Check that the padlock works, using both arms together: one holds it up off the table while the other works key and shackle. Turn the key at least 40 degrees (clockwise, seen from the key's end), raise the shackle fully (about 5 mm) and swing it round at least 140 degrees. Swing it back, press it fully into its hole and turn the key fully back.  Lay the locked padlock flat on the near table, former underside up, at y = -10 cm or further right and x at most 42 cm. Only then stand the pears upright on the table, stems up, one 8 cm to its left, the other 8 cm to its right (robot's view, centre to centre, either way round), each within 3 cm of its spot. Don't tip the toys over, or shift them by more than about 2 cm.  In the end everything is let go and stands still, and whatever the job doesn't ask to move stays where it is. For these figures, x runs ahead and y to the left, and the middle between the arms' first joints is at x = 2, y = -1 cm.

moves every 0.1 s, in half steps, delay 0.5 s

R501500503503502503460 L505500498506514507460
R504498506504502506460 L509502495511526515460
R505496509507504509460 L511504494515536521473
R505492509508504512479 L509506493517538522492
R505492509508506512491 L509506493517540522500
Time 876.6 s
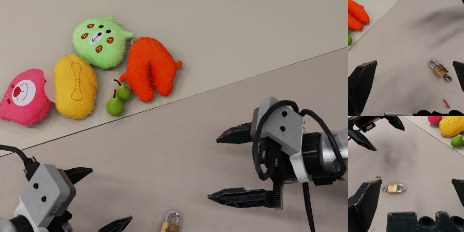C562 R511644308413549507517516597082e578637274 L479650301574540554562489423082e449639234

R504490510508504512500 L510506491517540522500
R504490510509504510500 L510506491516538524500
R504492510509504510500 L510506491516538524500
R505494509508504512500 L511506494517540522500
R505494509508504512500 L511506494517540522500e493472527
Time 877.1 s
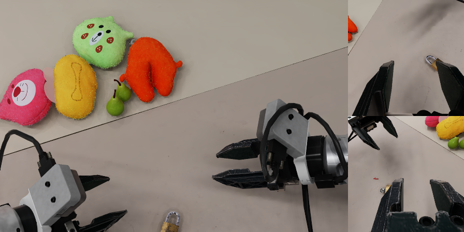C562 R512645309410543511519515597029e579639272 L481650300580544540543504410044e448637238

R505492509506504511500 L509508493517540522500e491468527
R505492509507504509500 L511508489515540521500
R505494509507504509500 L513508490514540519500
R505494509509504510500 L510506491516538519500
R505494509508504512500 L509508493517538522500
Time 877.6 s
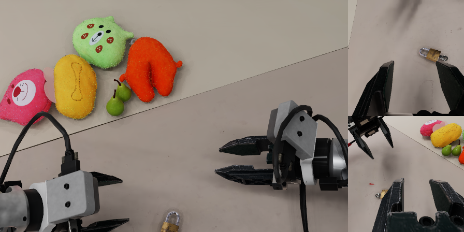C562 R513644310408535516521512597029e579641268 L484651299581554522513521403044e448633244

R506494507508504512500 L509506495517538522500e500468528
R506494507507504509500 L509506495517540522500e501464529
R506494507507504509500 L507508492516538519500
R506494507507504509500 L510510491514538519500
R506494507506504511500 L509506493517538522500
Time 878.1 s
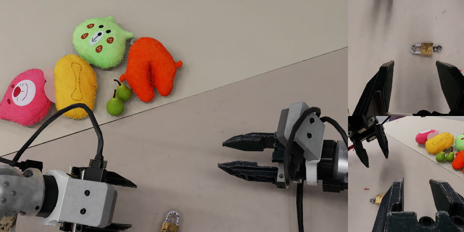C562 R513643312406527520523509597029e579643265 L486652297576564506480532407044e448629250

R506494507509504510500 L508506497517540522500e510470528
R504494506509504510500 L506506496517540522500e509466525
R504496506507504509500 L507508494516538519500
R504496506506504511500 L511510494516538519500
R507496505506504511500 L510508497518538520500
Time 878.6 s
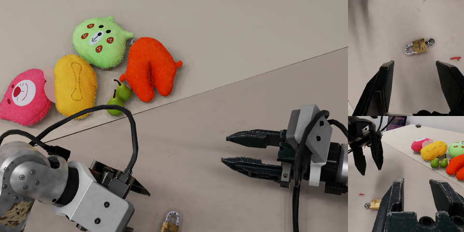C562 R515642314405519525526507596029e577645262 L488654295565576493449537422044e450624255

R505494504507504509500 L507506499517538522500
R505494504507504509500 L505506498517538522500e513468520
R505494504507504509500 L505506498517538522500e513462520
R505496504506504511500 L503508497517538522500
R505496504506502511500 L504512495515536521500
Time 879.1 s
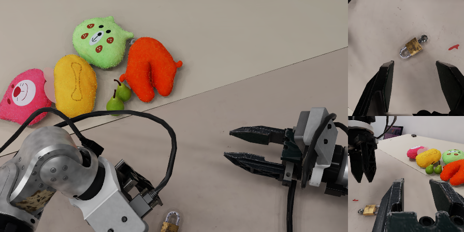C562 R516642316405511529529504595029e576647260 L490656294549586486423536446044e453619261

R504496502506500507500 L508510497518538520500
L509506499520538521500
R499496497 L509506499520540521500e517468516
R497498497 L508504501519540523500e519464516
R497498497 L505510498516538524500
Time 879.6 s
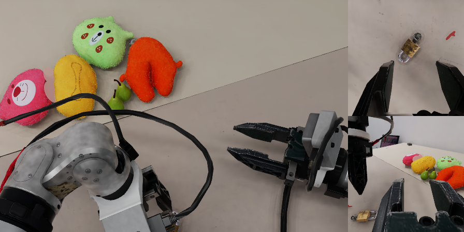C562 R517641317405502533533502595029e574649259 L492658293531594486407527475044e457614265

R497498497 L509512495515538521500
R497498497 L509508499518538520500
R497498497 L510506502520538521500
R497496497 L505502504514524514500e514482508
R497496497 L500498504508512507500e507480505
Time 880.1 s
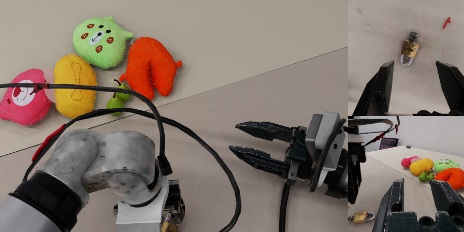C562 R517641318406501533533501594029e574649258 L494660293512599492401513507044e461610268

R497496497 L496498505
R497496497 L497500503
R497496497 L498496506
R497496497 L498496506
R497498497 L498496506
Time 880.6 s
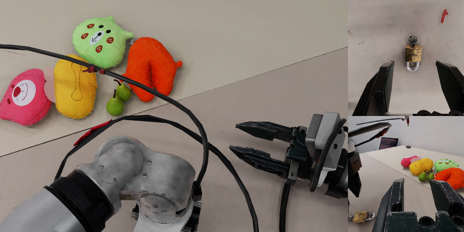C562 R517641318406501533533501594029e574649258 L496661292500600500405500530044e464609269

L498496506
L498496506
L497496507
L497496507
L500496506
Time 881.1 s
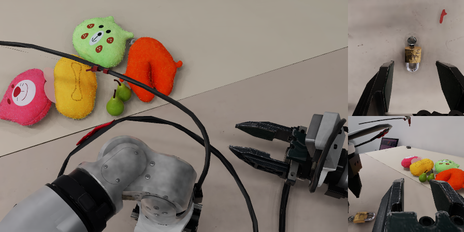C562 R517641317405501533533500595029e573649258 L496661292500600499405500531044e464609270

L500496506
L500518506502498501495
L501542507502500501495
L500548506
L498540510
L498524510
L501518507
L500508506
L500502504
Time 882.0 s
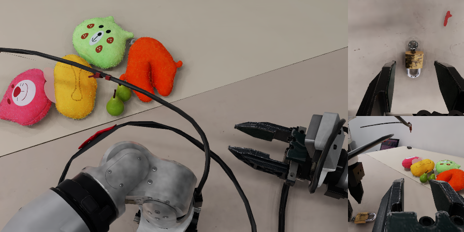C562 R517641317405501532532501595029e573649258 L496667292500600499405500531040e465611269

L501500503500498500461
L501500503500498500461
L501500503500498500475
L502500501501498498477
L502500501501498498477
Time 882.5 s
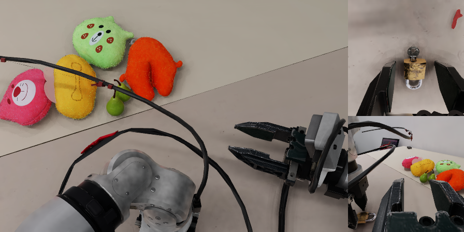C562 R517641317405501532532501595029e573649258 L495671292499600500405499531040e466615269

L502500501500498500477
L501486503495490496490
L501474503492478493490
L500468504490466487490
L500472506490458487490
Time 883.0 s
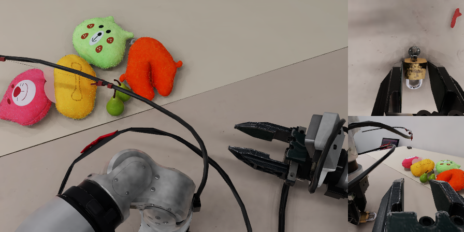C562 R517641317405501532532501595029e573649258 L495671293499600501405499531024e465614269

L501474507491454485490
L503474508493452484490
L503472510498452484490
L504472510500452485490
L504472512503454486490
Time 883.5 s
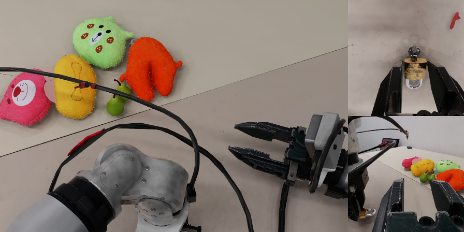C562 R517641317405501532532501595029e573649258 L495668292505600496401505515024e463613269

L503472514506454485490
L502470516512454486490
L503470519515454484490
L502468522519456484490
L500470526523458486490e474490479
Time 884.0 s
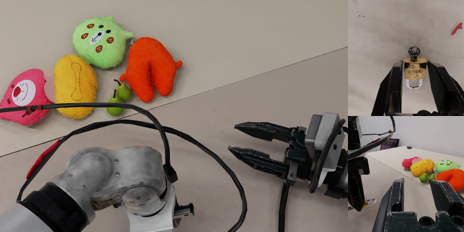C562 R517641317405501532532501595029e573649258 L494663294515599497403514480024e457612265

L497468529527460487490e475492477
L495470528529460486490
L494470530532464485490
L494468532535464484490
L493466534537468483490
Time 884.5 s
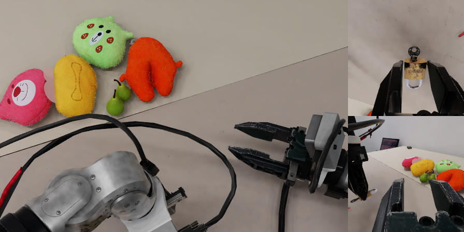C562 R517641317405501532532501595029e573649258 L494658297523596513416527452024e451612260

L492466536539470483490
L489466537542472482490
L489466537544474481490
L487466538545476479490
L489464539547480480490
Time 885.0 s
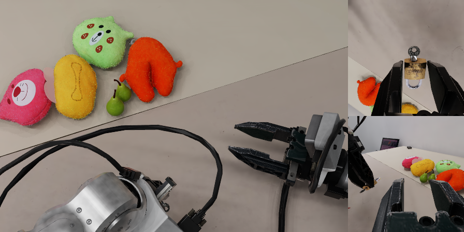C562 R517641317405501532532501595029e573649258 L493655301526589538435545439024e446613255

L487464538546482478490
L485464537546484478490
L485464537547486476490
L487464538547486476490
L483464536547488476490
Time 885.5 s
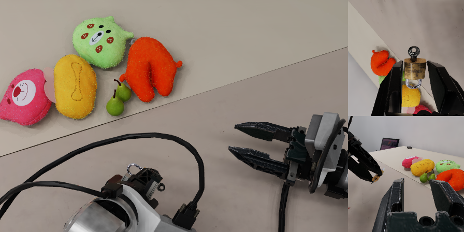C562 R517641317405501532532501595029e573649258 L491651307528571565454569444024e443618250

L483464536547488476490
R471500503 L484466534545492473490
R441500506 L486468533544494472490
R419500508 L485472531540496475490
R420504506 L489474526533498477490
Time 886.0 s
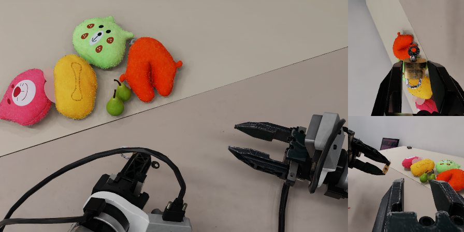C562 R517641317405501532532501595029e573649258 L489648313530546583472588462024e443624245

R429504506 L490478520527498481490
R453506505 L493482512519498486490
R464506505 L495488507511500494490
R466504504 L498490504505500498490
R464502505 L498492504
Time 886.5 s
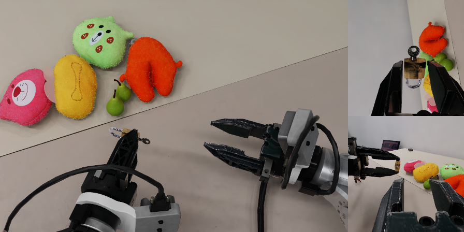C562 R506640318405499532532501595029e568651262 L486644320531512594494599490024e445631242

R470502505 L498492504
R475502503 L498492504
R484500502 L499490502
R484500502 L499490502
R484498502 L499490502
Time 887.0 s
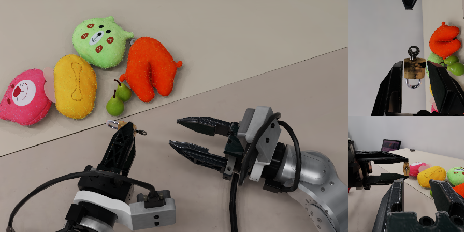C562 R497640319405500532532501595029e563652265 L486643321531504595499600497024e446633242

R480498503 L501490503
R480498503 L499490502
R484500502 L499490502
R491500501 L499490502
R496498500 L499490502
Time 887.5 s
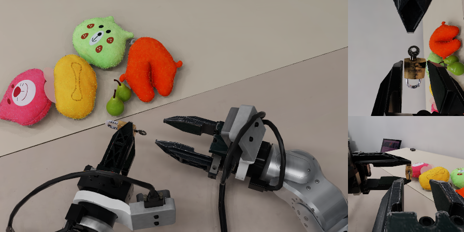C562 R493641319405501532532502595029e560652267 L486643321531504595499600496024e446633242

R496496500 L499490502
R496496500 L501492503
R496496500 L502494501
R496496500 L502494501
R497496501 L502494501
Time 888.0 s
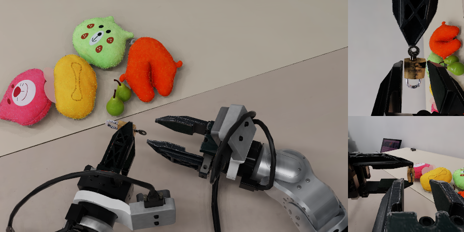C562 R491641320405501532532502595029e559652268 L485643321531503595499600497024e446633242

L502494501
L502494501
L502494501
L502494501
L502494501
L502496501
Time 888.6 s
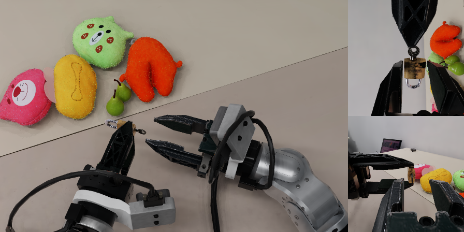C562 R491640320405501532532501595029e559652268 L485642321531503595499600497024e446633242

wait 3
R488502497500500500491
R478504495500500500491
R476504497500500500494
R480504501
R488500502500500500480
R494500500500500500481
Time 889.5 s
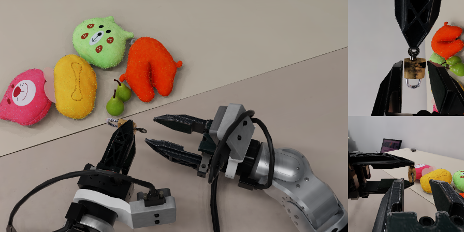C562 R490640320405501532532501595025e558652268 L486642321531502595499600498024e446633242

R499500497500500500492
hold
hold
hold
R498500499469500511499
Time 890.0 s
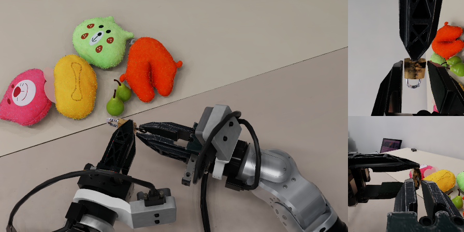C562 R487641320405501532532501595005e556652269 L486642321531502595499600498024e446633242

R498500499440500521499
R500500500415500528499
R501498498412498531499
R503498499412498531499
R503500499412498531499
R503498499427498526499
R503500499442498522499
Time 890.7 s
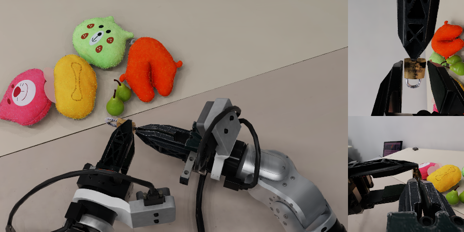C562 R486641320405501533532522592002e553653268 L485642322531503595499600498024e446633242

R503500499468500511499
R503500499485500505499
R502500501496500500517
R500498500499500502517
R498498499499498502513
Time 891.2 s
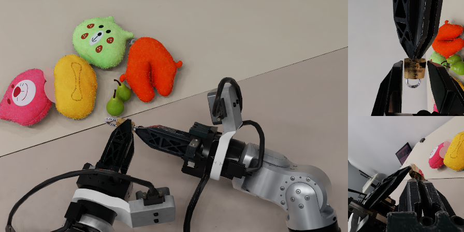C562 R486641319405501532520579558002e545653267 L485642322531502595499600498024e446633242

R495496496
R496496494
R494494493
R494494493
R511492489501496503510
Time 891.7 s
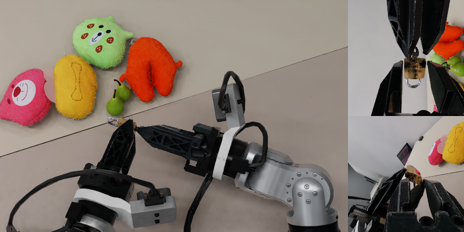C562 R487641320406502533520583552017e543653267 L486642321531502595499600498024e446633242

R521492485501496503510
R529494482501498503506
R524494484
R517492485
R508494490516496498500 L498500499486500460490
R504498491529496492500 L498500499472500420490
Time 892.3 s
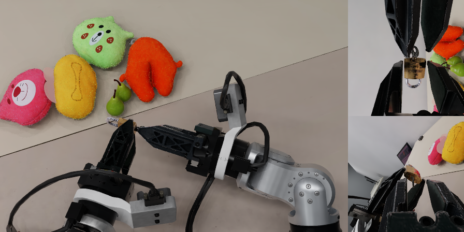C562 R489642319406503533520583552027e544654267 L486642321531502595499600498024e446633242

R502502496542498487500 L500496500465500389490
R497500492544496488500 L501490503464500382490
R496500494544496488500 L498492504464498382490
R496500494544496488500 L498492504462500381490
R498502495545498486500 L499494502462500381490
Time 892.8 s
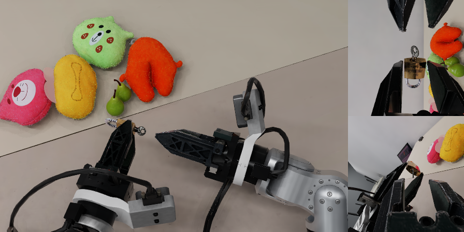C562 R494642318406502534523579557027e548654265 L485643321531504595518598490024e448634241

R499502493546498486500 L497494501462500381490
R500502494546498486500 L499494502462502381490
R500502496546498486500 L499496502461502383490
R502504496545498486500 L502498501461502383490
R502506496545498486500 L504500500459502382490
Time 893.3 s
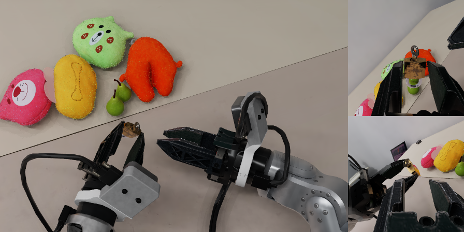C562 R494643318406502533529554579027e555654264 L486641321532503595585543470024e453642237

R502506496545498486500 L505500498459502382490
R502506496545500486500 L505500498459504382490
R502504496530500490500 L506500496462504381490e553522502
R502502496513500494500 L508500497462504381490e561520505
L508500497469504401490
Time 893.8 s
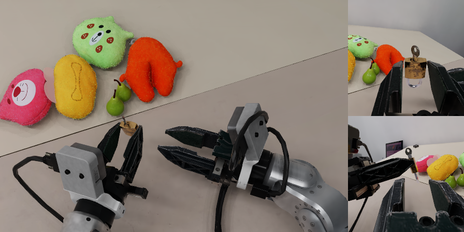C562 R495643317405501533532521592027e559654263 L485640322532502595585455473024e461647236

L508500497475504423490
R501504498 L512500496488506456490
R501504498 L516498498494506478490e520502504
L516498498499504493490e514502503
L516498498500504496490
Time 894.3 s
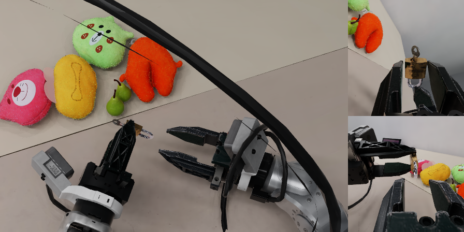C562 R495643317406501533533501594027e560654263 L483640322531501595519402495024e470651236

L516500498
L516496498503506499490
L518496499503506499490
L518496499503506499490
L518498499501506498490
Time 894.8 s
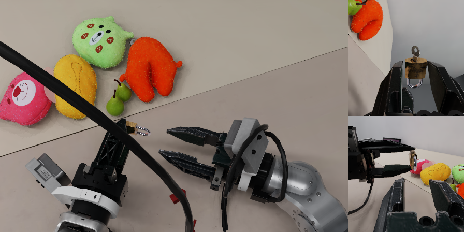C562 R495643317406501533533501594027e560654263 L482641322531502595501400502024e474652237

L518496499501506498490
L518496499501506498490
L520496499503506497490
L520496499503506497490
L520496499503506499490
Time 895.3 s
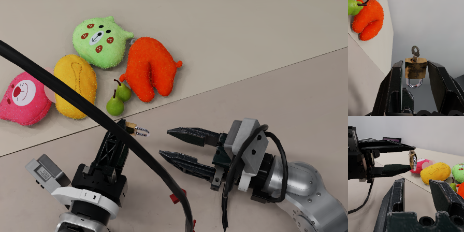C562 R495644317406501533533501594027e561654263 L482641322531502595501400502024e474652237

L519496497
L519496497
R483496504500500500492 L520496497
R467492508502500501492 L520496497503506499490
R462492508500500500495 L520496499503506499490
R471498508 L519496497503506499490
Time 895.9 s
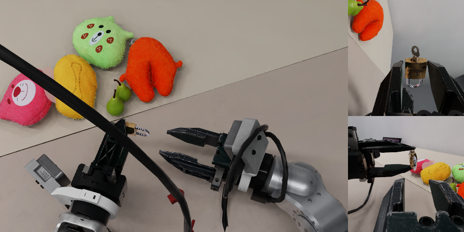C562 R495644317406501533533501594027e560654263 L482641322531502595501400502024e474652237

R483502504498500499480 L519496497501506498490
R492500503500500500480 L520496497501506498490
R496498500500500500492 L520496499501506498490
R496496500 L520494497503506497490
R496496500 L519494497503506499490
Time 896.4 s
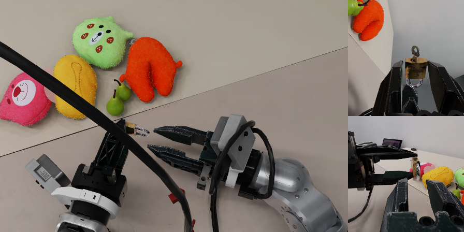C562 R490642318405501532532501595020e558654265 L482641322531502595501400502024e474652237

R496496498 L520494497503506499490
R509496495 L520494497503506499490
R518496492 L520494497503506499490
R518496492 L519494497503506499490
R518496492 L518494499503506499490
R516496493 L513494499
R518496492 L511494500
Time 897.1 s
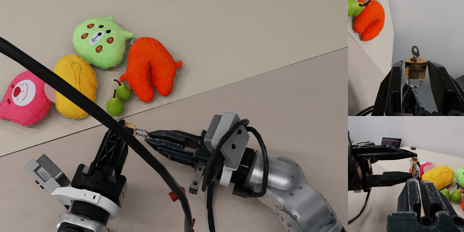C562 R489643318406501533533501594004e557653265 L482641322531502595501400502024e474652237

R516496493 L504494502
R511496494 L499494502
R506496496 L495494502
R498498499510498497497 L492496503502494496490
R493498501519498495497 L492496503502494496490
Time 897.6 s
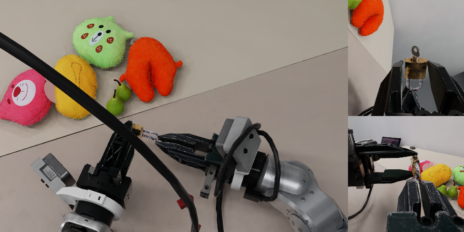C562 R493643317406502533533500594004e560654264 L485641322534502594502400502024e475652237

R490498503520498493497 L492496503502494496490
R493498501555498481497 L494496504
R496498500590500470497 L497496503
R498498499620500460497
R499500497625500458497
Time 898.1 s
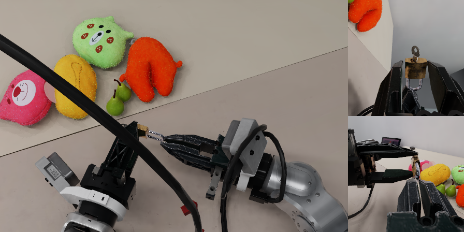C562 R494643317406501533533496594003e561653263 L486641321535502594502400501024e475652237

R499500497625498458497
R501502498625498458497
R501502498623498457497
R501502498623500457497
R501502498626500456497
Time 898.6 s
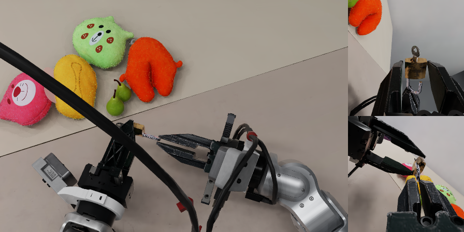C562 R493642317406501533524435572003e563651267 L485640322534501594501400501024e475652237

R500500500626500456498
R500500500626500456497
R500500500626500456497
R500498500606500463498
R501498498586498470497
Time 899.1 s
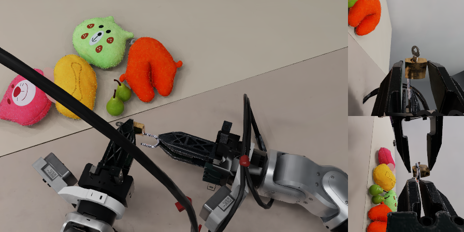C562 R493642317406501533496401490003e567647272 L485640322533500594500400500024e475652237

R501498498547498485497e517480511
R501498498522498494497
hold
hold
hold
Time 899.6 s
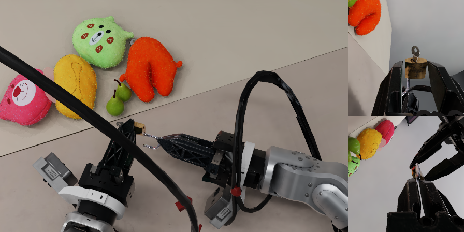C562 R493642317406502533471445421003e570644274 L485640322533501594500400501024e475652237

hold
hold
hold
R500498500462500515497
R500498500422500527497
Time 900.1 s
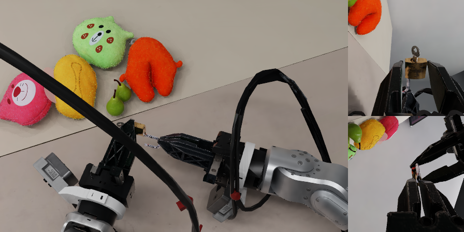C562 R493642316406502533470454416003e572642275 L485640322533501594500400501024e475652237

R500498500393500536497
R501498498387500540497 Le519500506
R501498498385500540497 Le523500507
R500500500385500540497e494508493
R502500501383498539497e496508494
R502502501383500539497 L501504498
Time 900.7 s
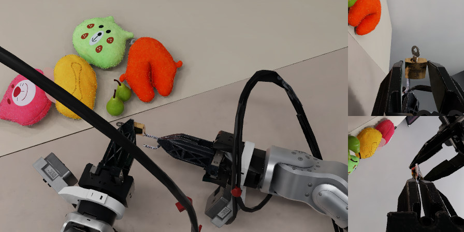C562 R493642317405501532475432431003e571643275 L485640322533501594500400501024e475652237

R502502501383500539497
R502504501383500539497
R502502501384498537497
R502502501383498539497
R500502500384498537497
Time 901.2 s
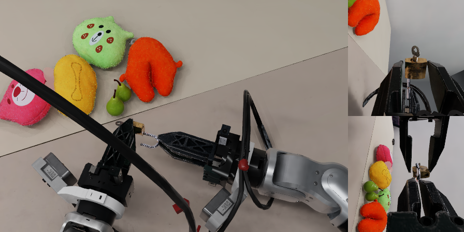C562 R493641317405500532504401514004e568646273 L485640322533500594500400500024e478652237

R501504498384498537497
R501504498404498530497
R502504496421496524497
R492504499455496514497
R485504500478498506497
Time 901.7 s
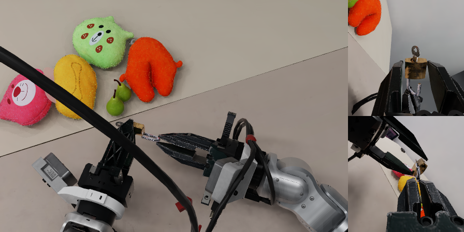C562 R493642317406500533529450581004e566649268 L485640322533501594500400501024e478652237

R474504505493498501497
R468504504 L505500498
R462504508 L509500499
R459504509 L512500498
R469504507 L519500497499508502490
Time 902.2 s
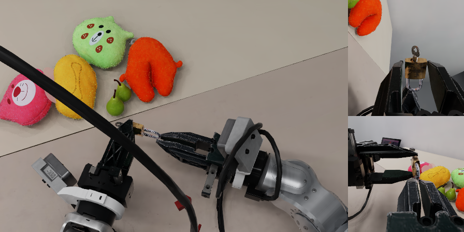C562 R492642318406500533533499594004e563651267 L484640322532501595500400501024e478652237

R484504502 L530498495501514503490
R491502501 L539496494501516503490
R493500501 L539496494504516502490
R493500501499500497523 L539496494502516501490
R494500500499500497523 L539496494504516502490
